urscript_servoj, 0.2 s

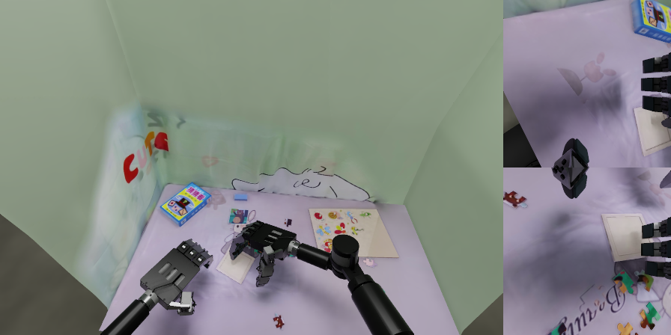R joints 104 -93 -76 -59 -110 -47 100, 372 -16 56, -46 4 -89, -85 -31 42, 114, tips -111 -40 144, -161 -174 131, -136 -195 130, -110 -214 119. L joints -42 -102 -101 105 -121 -28 -28, 298 189 81, -12 19 -97, 99 13 -9, 114, tips -112 41 144, -161 174 130, -135 196 130, -109 215 121. Torso joints 100. Base. Camera 44 0 885, 71 0 -71, 0 -100 1
servoj([1.8185, -1.6274, -1.3250, -1.0337, -1.9258, -0.8137, 1.7373]) # right
rq_move(0) # right
set_thumb([-0.111, -0.040, 0.144]) # right
set_index([-0.161, -0.174, 0.131]) # right
set_middle([-0.136, -0.195, 0.130]) # right
set_ring([-0.110, -0.214, 0.119]) # right
servoj([-0.7364, -1.7759, -1.7636, 1.8261, -2.1079, -0.4971, -0.4956]) # left
rq_move(0) # left
set_thumb([-0.112, 0.041, 0.144]) # left
set_index([-0.161, 0.174, 0.130]) # left
set_middle([-0.135, 0.196, 0.130]) # left
set_ring([-0.109, 0.215, 0.121]) # left
set_torso([0.100])
set_base([0.000, 0.000, 0.0000])

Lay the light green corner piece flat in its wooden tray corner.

servoj([1.8242, -1.6263, -1.3309, -1.0484, -1.9499, -0.8337, 1.7803]) # right
set_thumb([-0.112, -0.040, 0.144]) # right
set_index([-0.161, -0.173, 0.131]) # right
set_ring([-0.109, -0.214, 0.120]) # right
set_index([-0.160, 0.174, 0.130]) # left
set_ring([-0.109, 0.215, 0.122]) # left
set_base([0.000, 0.000, 0.0001])
